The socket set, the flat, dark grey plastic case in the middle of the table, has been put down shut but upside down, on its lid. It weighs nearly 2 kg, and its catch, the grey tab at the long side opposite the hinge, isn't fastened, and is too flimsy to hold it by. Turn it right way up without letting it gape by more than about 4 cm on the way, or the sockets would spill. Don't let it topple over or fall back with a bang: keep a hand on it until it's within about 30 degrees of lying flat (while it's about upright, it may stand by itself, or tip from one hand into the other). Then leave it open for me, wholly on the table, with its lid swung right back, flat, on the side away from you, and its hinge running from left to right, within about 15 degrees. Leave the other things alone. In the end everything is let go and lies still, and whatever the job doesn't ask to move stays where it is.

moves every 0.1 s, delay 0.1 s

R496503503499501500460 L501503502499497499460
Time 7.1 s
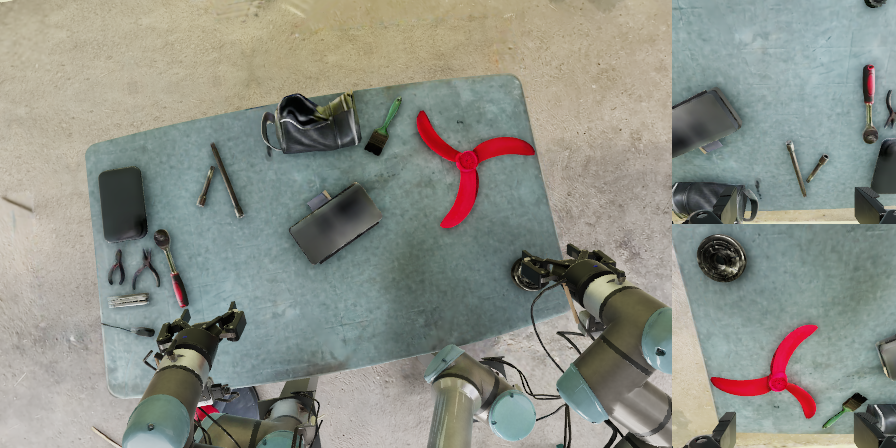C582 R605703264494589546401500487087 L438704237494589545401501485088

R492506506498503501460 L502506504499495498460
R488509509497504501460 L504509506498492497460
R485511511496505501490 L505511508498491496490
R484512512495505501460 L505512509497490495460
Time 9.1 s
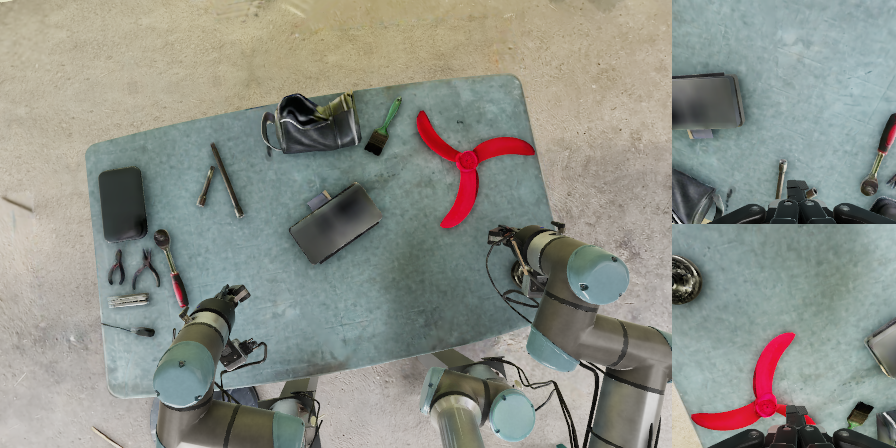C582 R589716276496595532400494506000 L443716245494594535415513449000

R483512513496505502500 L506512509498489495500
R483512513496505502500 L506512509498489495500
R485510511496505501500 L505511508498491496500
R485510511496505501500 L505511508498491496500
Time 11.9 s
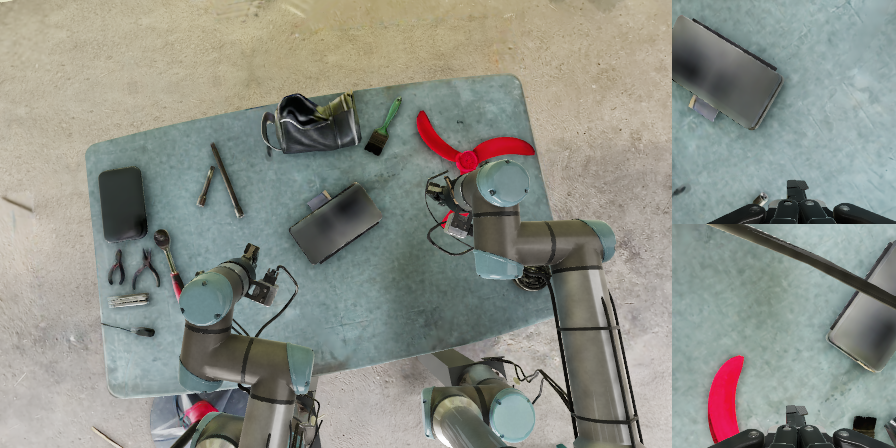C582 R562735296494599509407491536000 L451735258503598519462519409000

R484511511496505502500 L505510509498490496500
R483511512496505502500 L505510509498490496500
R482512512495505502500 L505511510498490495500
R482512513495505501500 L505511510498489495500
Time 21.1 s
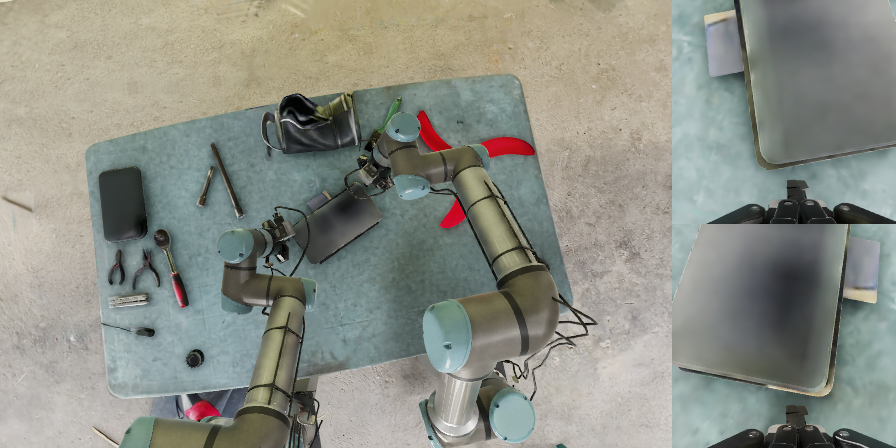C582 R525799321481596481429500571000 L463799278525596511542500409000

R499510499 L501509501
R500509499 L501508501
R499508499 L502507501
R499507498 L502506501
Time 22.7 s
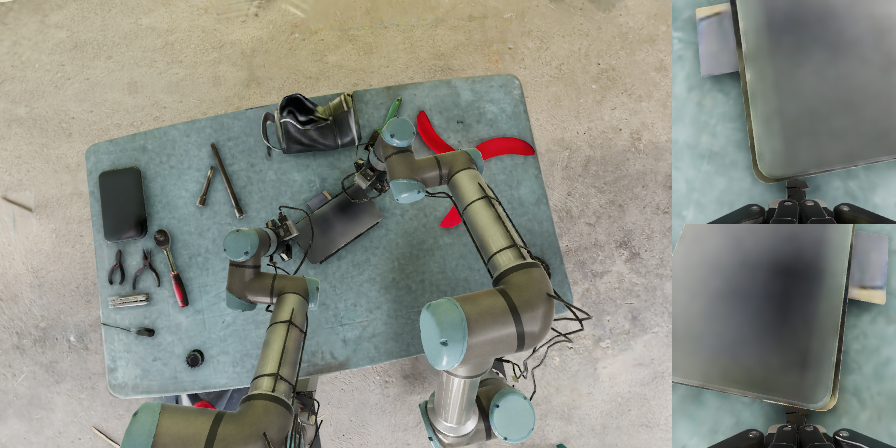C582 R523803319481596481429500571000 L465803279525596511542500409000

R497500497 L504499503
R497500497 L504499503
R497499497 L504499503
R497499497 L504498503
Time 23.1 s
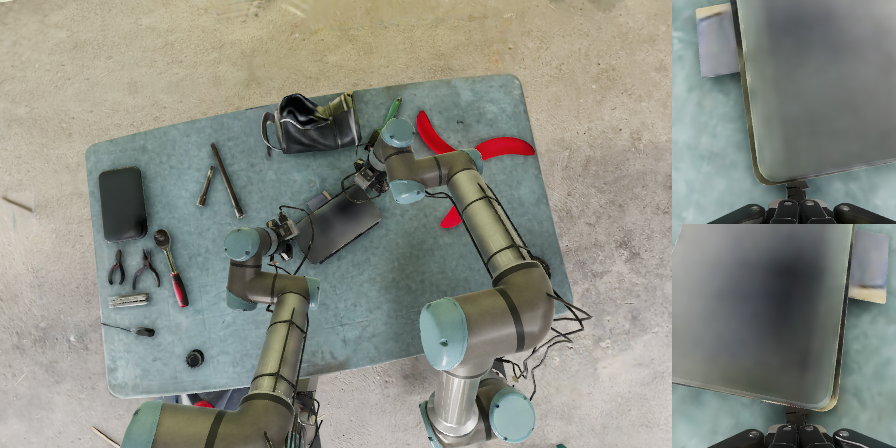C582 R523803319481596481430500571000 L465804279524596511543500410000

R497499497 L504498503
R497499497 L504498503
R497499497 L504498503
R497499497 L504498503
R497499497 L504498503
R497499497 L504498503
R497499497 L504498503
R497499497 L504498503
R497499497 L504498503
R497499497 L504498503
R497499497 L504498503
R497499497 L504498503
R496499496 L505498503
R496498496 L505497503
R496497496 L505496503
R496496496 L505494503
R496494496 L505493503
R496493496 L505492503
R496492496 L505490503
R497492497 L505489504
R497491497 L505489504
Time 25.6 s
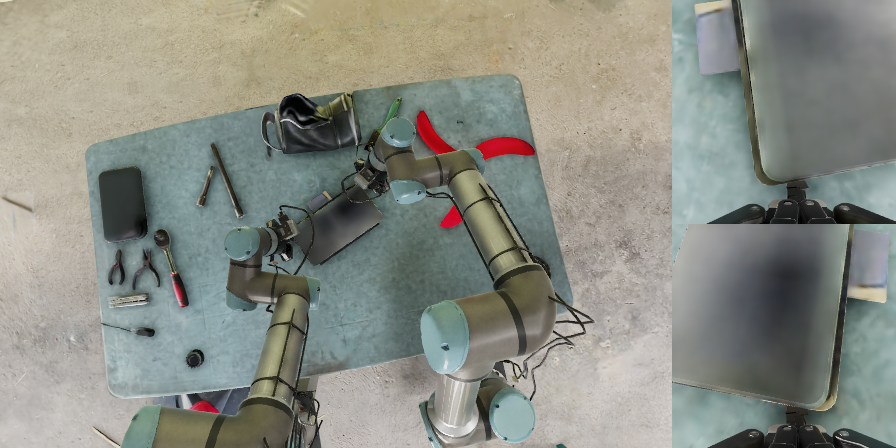C582 R523801319481596481430500571000 L465802279524597510543499410000

R497491497 L506488503
R497491496 L506488503
R498491496 L506488503
R498491496 L506488503
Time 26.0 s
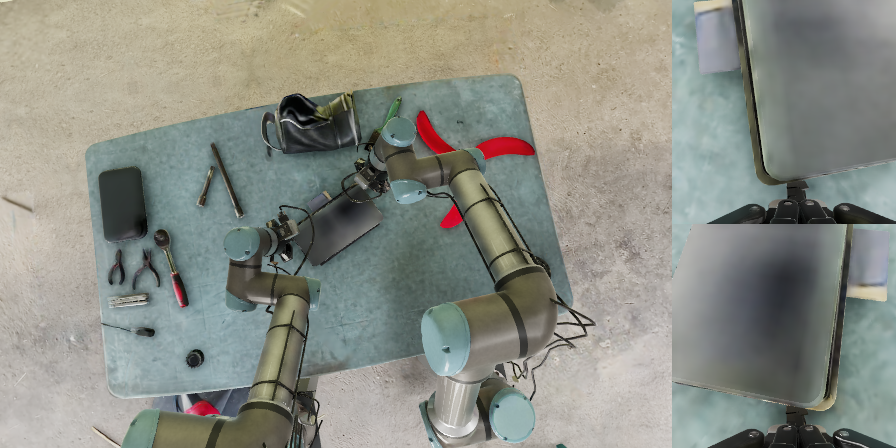C582 R523799318481596481430500571000 L465800278524597510543499410000

R498491496 L506488503
R498491496 L506488503
R498491496 L506489503
R498492495 L506489503
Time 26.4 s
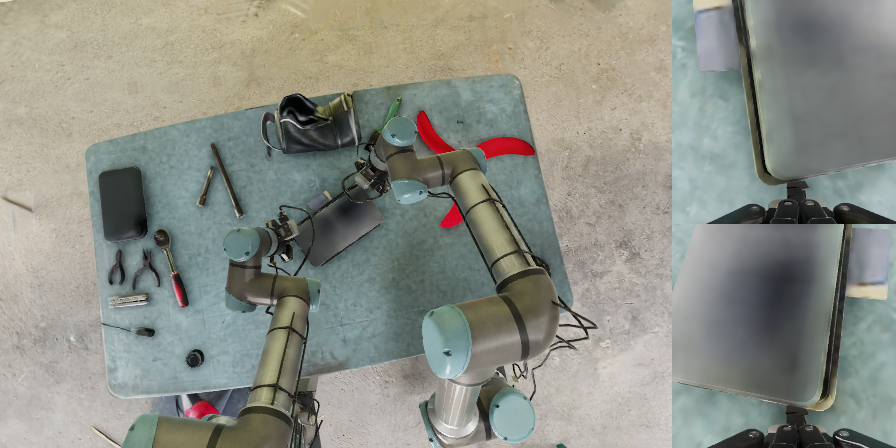C582 R523798318481596481430500571000 L466798278524597510543499410000

R498492495 L506489503
R498492495 L506489503
R498492495 L506488503
R498492495 L507488502
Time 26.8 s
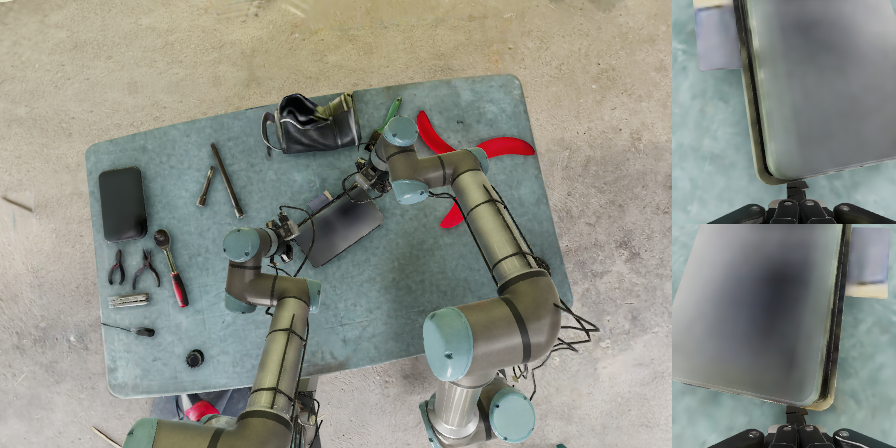C582 R523796318481596481430500571000 L466797278524597510543499410000

R498492495 L507488502
R499492495 L507488502
R499492495 L507488502
R499492495 L507489502
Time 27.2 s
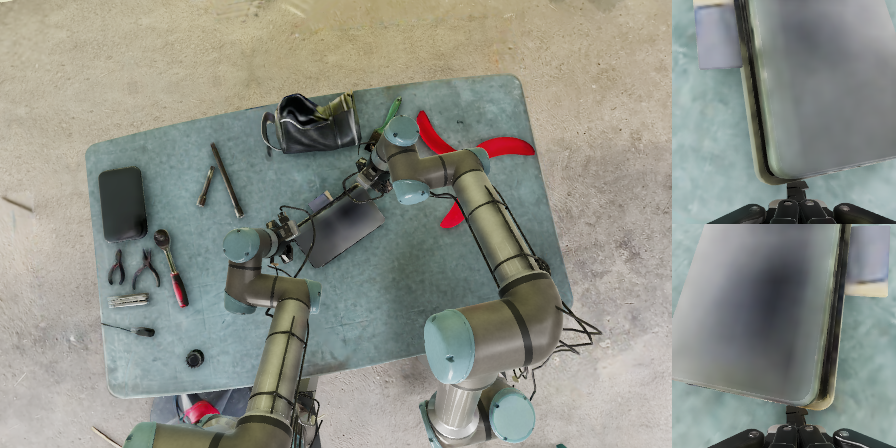C582 R524795317481596481430500571000 L466795277524597510543499410000

R499492494 L507489502
R499492494 L507489501
R498492494 L507489501
R498492494 L507489501
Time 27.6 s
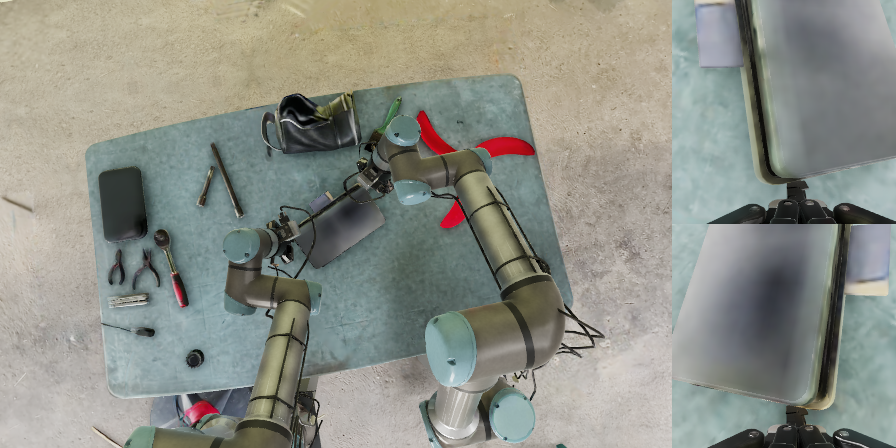C582 R524793317481596481430500571000 L467794277524597510543499410000

R498493494 L507490500
R498493494 L507490500
R499493494 L507490500
R499493494 L507490500
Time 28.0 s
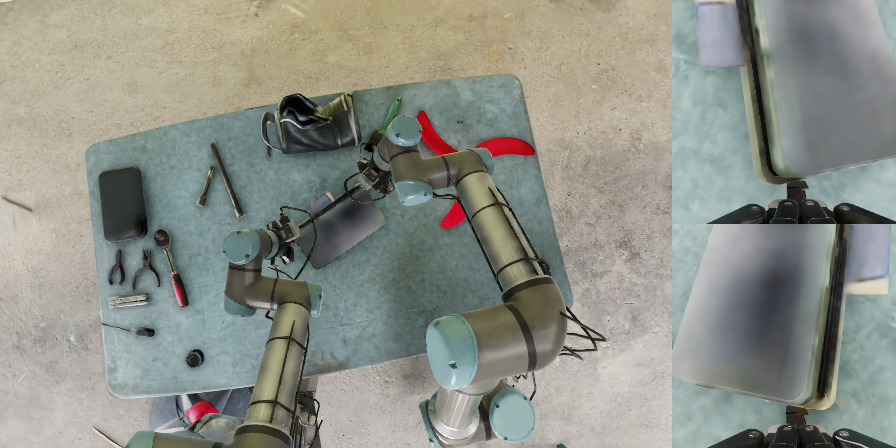C582 R525792316481596481430500571000 L467793276524597511543499410000

R499493494 L507490500
R499493494 L507490500
R498494494 L506491501
R498495495 L506492502
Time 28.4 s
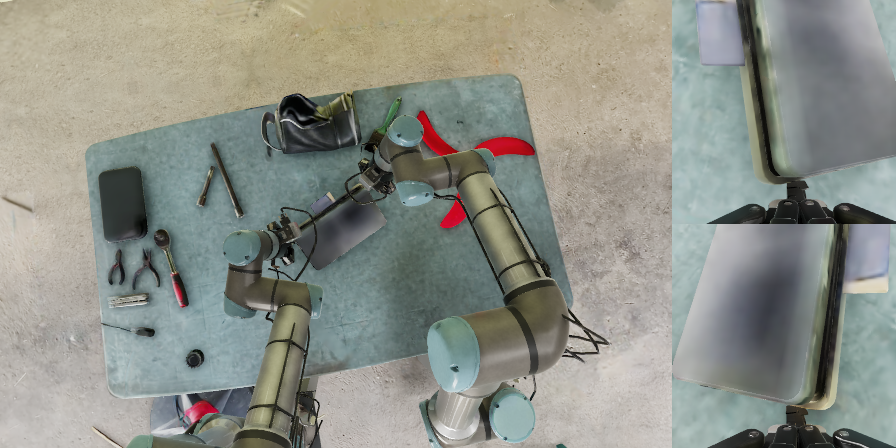C582 R525791316481596481430500571000 L468791276524597511543499410000

R497497496 L505494502
R497497496 L505495503
R497498496 L505495503
R497498496 L505495503
R497498496 L505495503
R497498497 L505495503
R497498497 L505496503
R497498497 L505496503
R497498497 L505496503
R497498497 L505496503
R497498497 L505496503
R497497496 L505494502
R498496495 L506493502
R498495495 L507492501
R499494494 L507491500
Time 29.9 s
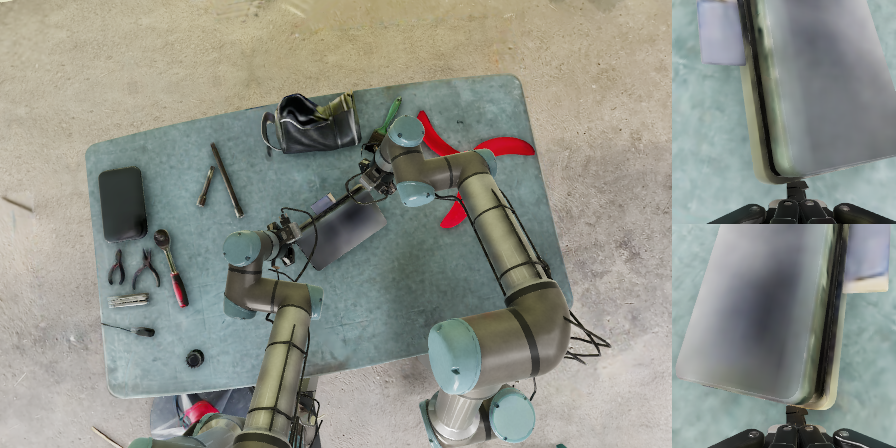C582 R526790315481596481430500571000 L468790275524597511543499410000

R499493494 L507490500
R499493493 L507490499
R499493493 L507490499
R499493493 L507490499
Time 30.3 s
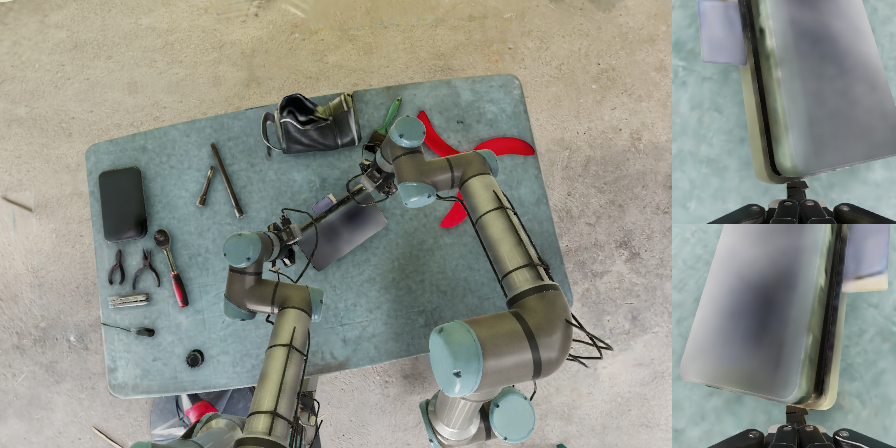C582 R526788314481596481430500571000 L468789274524597511543499410000

R499493493 L507491499
R500493493 L508491499
R500493493 L508491499
R500493493 L508491499
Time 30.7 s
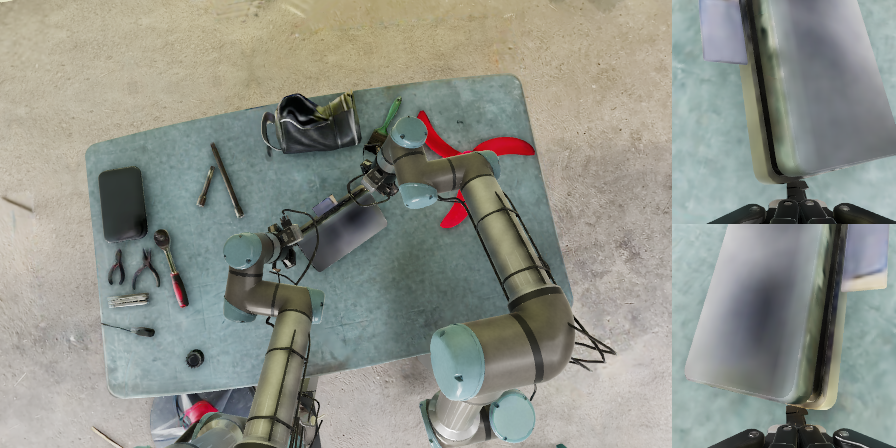C582 R527787314481596481430500571000 L469788274524597511543500410000

R500493493 L508491499
R500493493 L508491499
R500493493 L508491498
R500494492 L508491498
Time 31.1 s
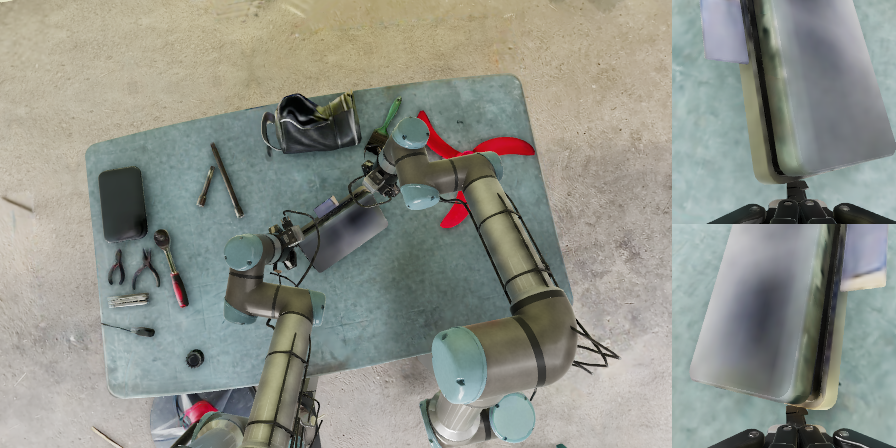C582 R527786313481596481430500571000 L470787273524597511543500410000

R500494492 L508491498
R500494492 L507491498
R500494492 L507491498
R500494492 L507491498
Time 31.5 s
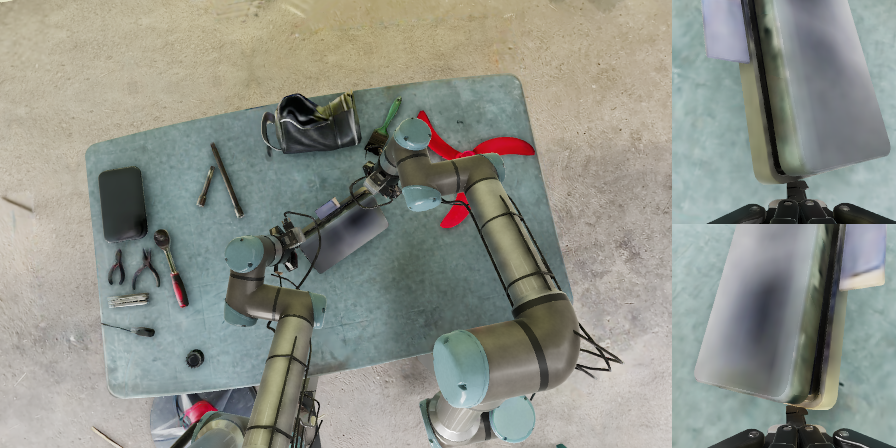C582 R528785312481596481430500571000 L470785272524597511543499410000

R500494492 L508491498
R501494492 L508491498
R501494492 L508491497
R501494492 L508491497
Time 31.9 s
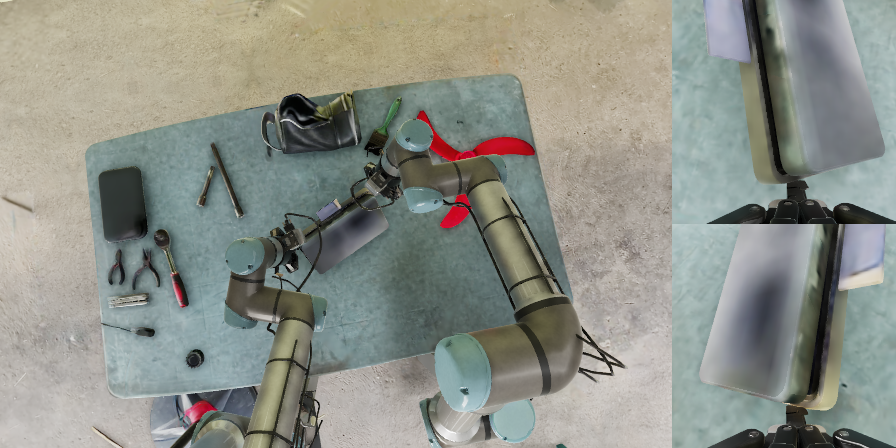C582 R529784311481596481430500571000 L471784271524597511543499410000

R501494492 L508491497
R501494492 L508492497
R501494492 L508492497
R501494492 L508492497
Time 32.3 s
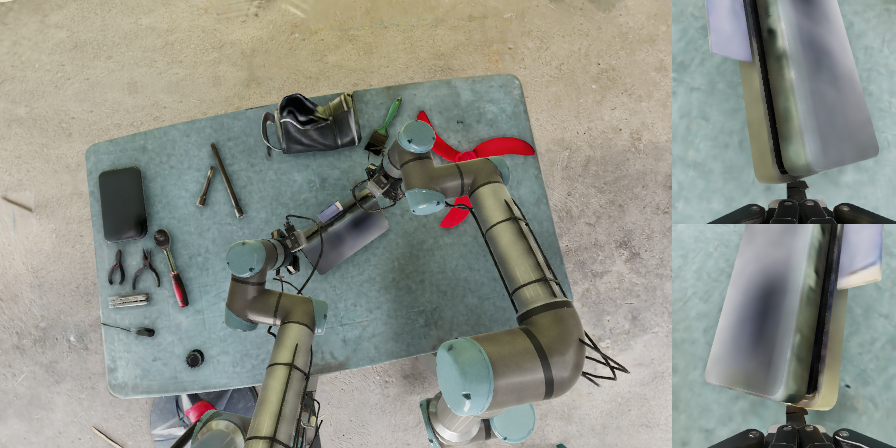C582 R530783309481596481430500571000 L472783269524597511543500410000

R501494492 L508492497
R501495491 L508492497
R501495491 L508492496
R502495491 L508492496
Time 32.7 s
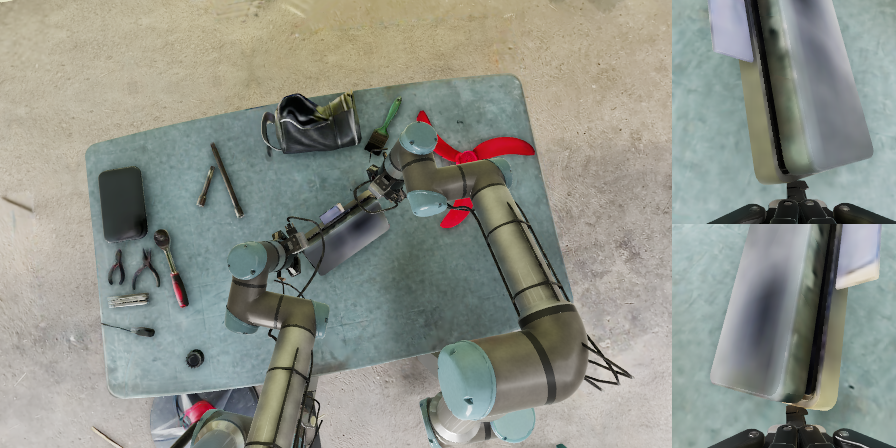C582 R530782308481596481430500571000 L473782268524597511543500410000

R502495491 L508493496
R502495491 L508493496
R502495491 L508493496
R502495491 L508493496
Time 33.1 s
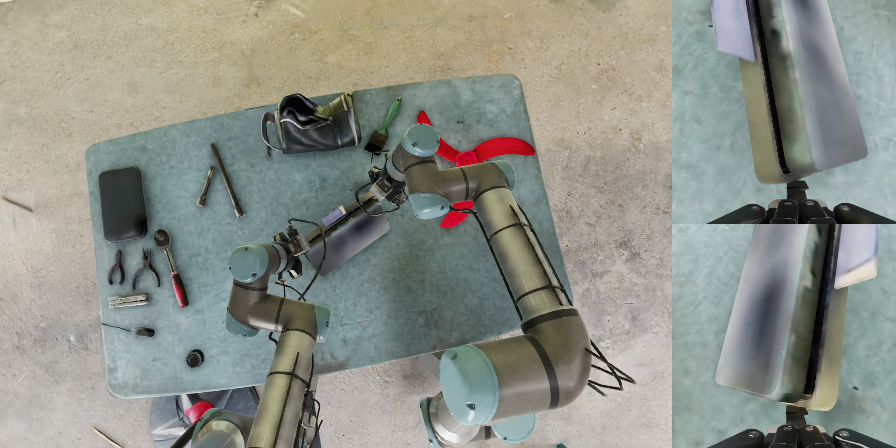C582 R531781307481596481430500571000 L474781267524597511543500410000

R502495491 L508493496
R502495491 L508493495
R503496491 L508493495
R503496491 L508493495
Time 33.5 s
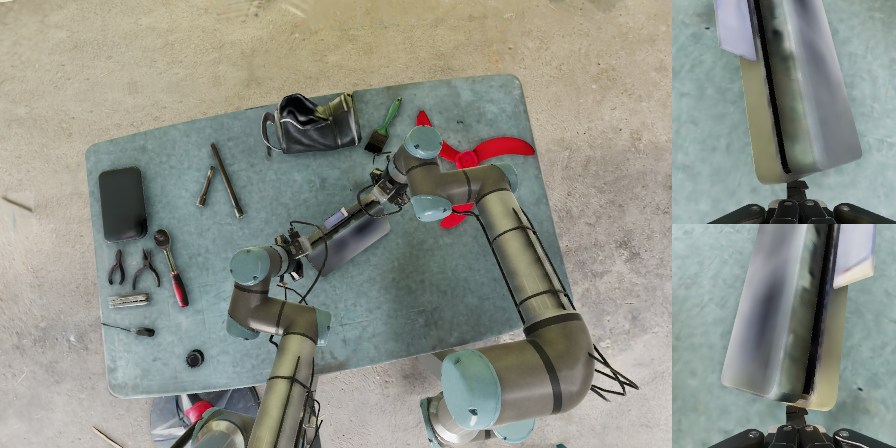C582 R532780305481596481430500571000 L475780265524597511543500410000

R503496491 L508494495
R503496490 L508494495
R504496490 L508494494
R504496490 L508494494
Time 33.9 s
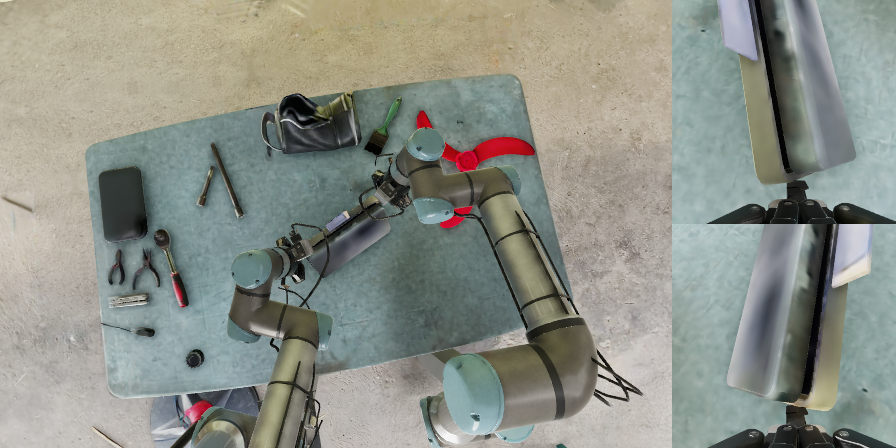C582 R534779304481596481429500571000 L476779264524596511543500409000

R504496490 L509494493
R504497490 L509495493
R505497489 L509495493
R505497489 L509495492
